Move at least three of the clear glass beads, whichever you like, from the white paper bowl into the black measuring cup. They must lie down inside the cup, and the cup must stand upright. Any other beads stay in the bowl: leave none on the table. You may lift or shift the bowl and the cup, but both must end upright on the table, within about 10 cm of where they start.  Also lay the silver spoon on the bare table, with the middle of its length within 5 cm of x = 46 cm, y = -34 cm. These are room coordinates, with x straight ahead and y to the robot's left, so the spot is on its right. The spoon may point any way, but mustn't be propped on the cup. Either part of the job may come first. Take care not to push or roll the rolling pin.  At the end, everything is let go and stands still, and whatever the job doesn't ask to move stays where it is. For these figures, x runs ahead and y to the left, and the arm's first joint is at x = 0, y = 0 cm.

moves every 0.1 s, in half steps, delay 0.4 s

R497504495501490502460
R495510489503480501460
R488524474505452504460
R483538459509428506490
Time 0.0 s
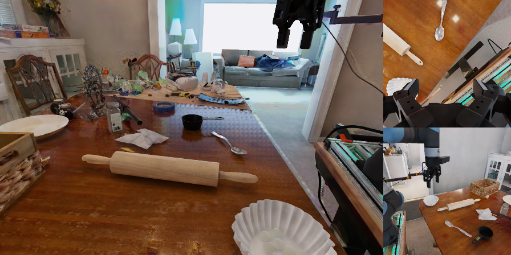C523 R558499372501600497584501555085

R477550446509404511460
R474558436510388512463
R470564431510376515478
R471568428508370516480
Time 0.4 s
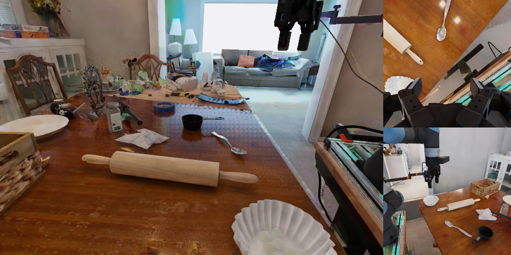C523 R557501370500600498576501564061

R470568427506368517484
R470570427502366518495
R469570425500366519500
R469570425497366518500
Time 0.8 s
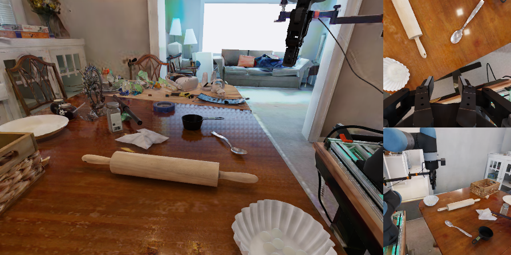C523 R553507363494600502539501592030

R469570425495366518500
R470572427492366517500
R470572427489366516500
R470572427488366515500
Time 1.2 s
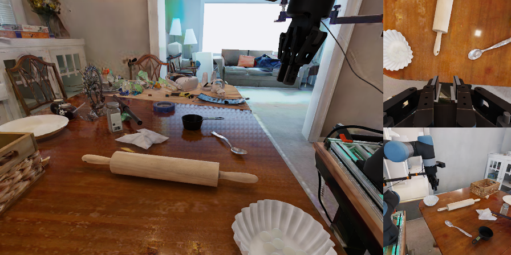C523 R549515354486599497484501599024

R467572426484366512500
R467572426483366511500
R467572426481366507500
R466572427480366506500
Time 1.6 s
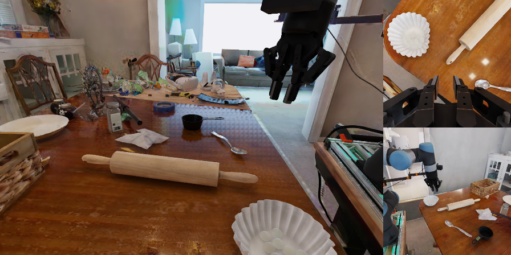C523 R544523346484598486433500575024

R466570427481368503500
R464570425478368500500
R464570425479368497500
R463570424480366494500
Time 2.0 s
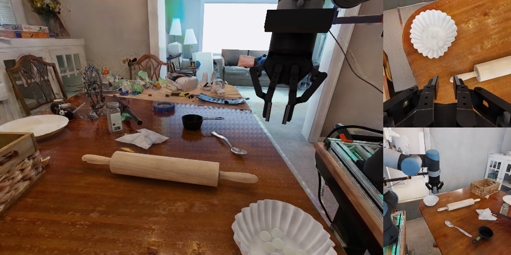C523 R541530339491596474406500534024

R461578416480368491500
R457586406481370488500
R453592400486396490500
R452598395490422492500
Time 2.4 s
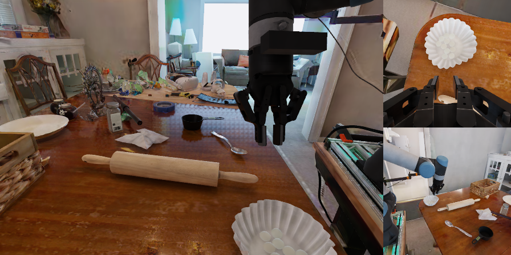C523 R536538330507594465402500479024

R461584409494452494500
R469570425497472495500
R479548449498486497500
R490530469499494498500
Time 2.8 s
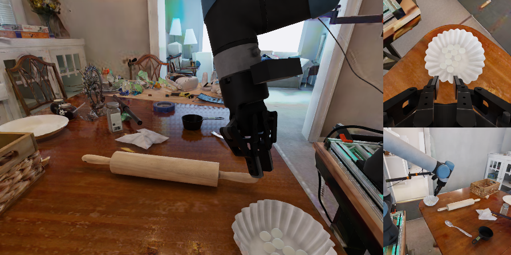C523 R530549318530590469429500430024

R495518482
R499510491
R501506494
R502504496
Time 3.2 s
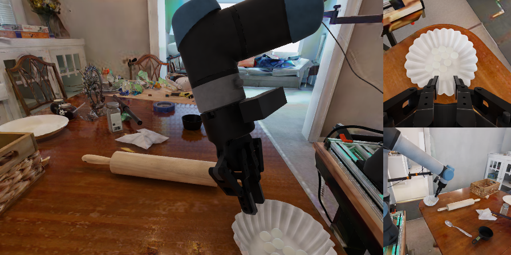C523 R526556310535589471437500422024

R502504496
R503502498
hold
hold
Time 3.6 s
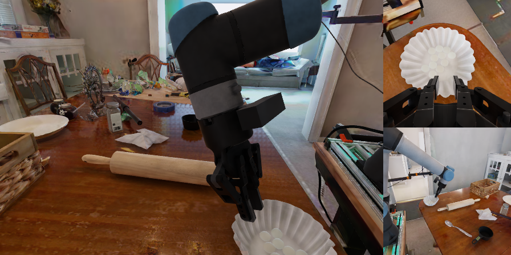C523 R525557309535589471437499422024

hold
R510508494500498500500
R520516487500496500500
R543538470500492500500
R560556457500488500500
R560568457500490500500
R555576460500492500500
R541568471
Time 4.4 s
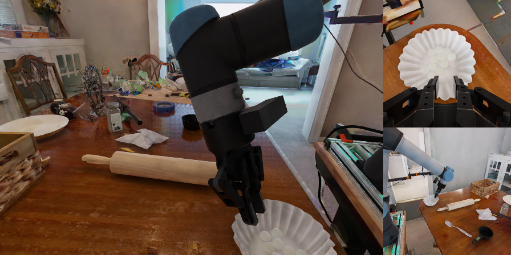C523 R527559308535589472438500422024

R529558482
R519544488
R512532492
R507522496
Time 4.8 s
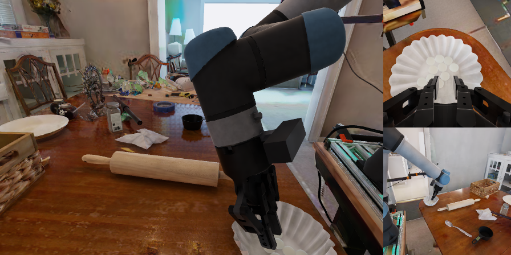C523 R533566303536589473441500419024

R505514497
R503508498
R502504499
hold
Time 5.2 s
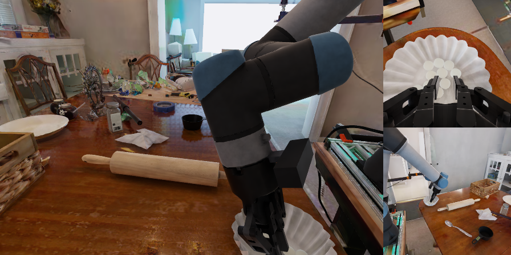C523 R536572301537589473441500419024

hold
hold
R500502500500500500476
R500502500500500500476
